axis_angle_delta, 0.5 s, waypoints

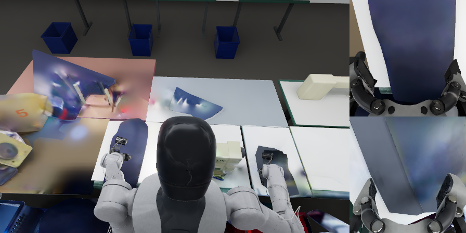R 318 -618 33, 32 -34 -88, -19 -94 29, 109. L 353 383 154, 55 10 -83, -15 -97 -22, 120. Camera -126 8 1301, 57 3 -82, 5 -100 0

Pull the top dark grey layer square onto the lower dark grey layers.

right position: 2.1 -0.3 0.4; rotation: 0.23 0.84 0.49 13.0; gripper: 6.5
left rotation: 0.30 -0.92 0.24 0.1; gripper: 12.1
